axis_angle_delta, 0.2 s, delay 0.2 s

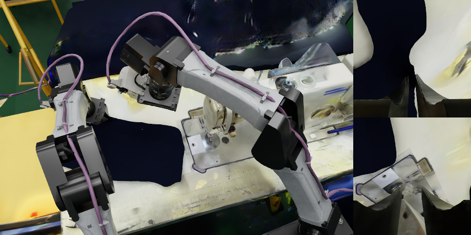R 424 -1 159, 35 2 -94, 81 -52 29, 28. L 533 190 34, 40 -9 -91, 75 -54 38, 9. Camera 7 136 783, 50 -19 -85, -35 -94 0

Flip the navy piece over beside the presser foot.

right position: -4.5 -0.3 6.3; rotation: 0.68 -0.31 -0.66 7.9; gripper: 2.8
left position: -0.9 -1.4 -0.1; rotation: -0.01 0.01 -1.00 8.9; gripper: 0.0
